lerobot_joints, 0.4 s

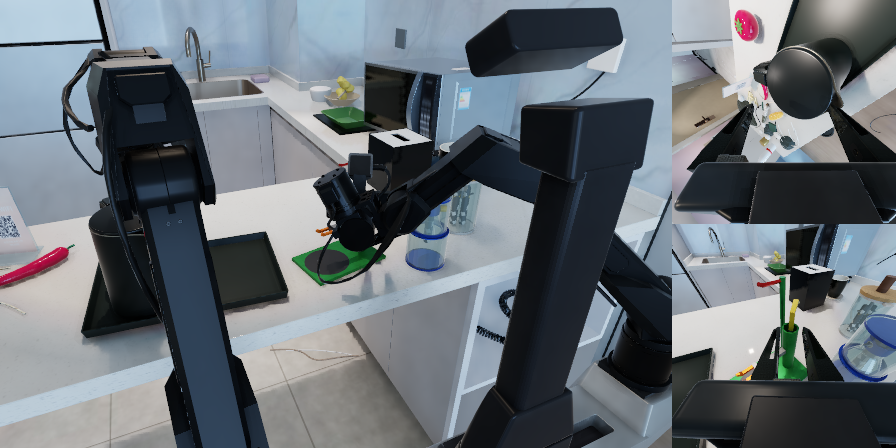R joints 54 138 -94 -17 -83 29, 419 -18 161, 88 -46 -10, -47 -88 0, 28. L joints 5 111 -111 54 9 75, 430 392 233, 53 21 -82, -76 -31 -57, 101. Camera -278 333 533, 80 -34 -49, -39 -92 0
{"right_j1.pos": 54.4, "right_j2.pos": 138.0, "right_j3.pos": -94.0, "right_j4.pos": -16.6, "right_j5.pos": -82.9, "right_j6.pos": 28.7, "right_grip.pos": 28, "left_j1.pos": 4.5, "left_j2.pos": 110.8, "left_j3.pos": -110.9, "left_j4.pos": 53.5, "left_j5.pos": 9.0, "left_j6.pos": 74.8, "left_grip.pos": 100}

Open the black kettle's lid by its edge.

{"right_j1.pos": 54.4, "right_j2.pos": 138.0, "right_j3.pos": -94.0, "right_j4.pos": -16.6, "right_j5.pos": -82.7, "right_j6.pos": 28.7, "right_grip.pos": 27, "left_j1.pos": 3.4, "left_j2.pos": 109.8, "left_j3.pos": -107.3, "left_j4.pos": 51.6, "left_j5.pos": 10.5, "left_j6.pos": 72.5, "left_grip.pos": 100}
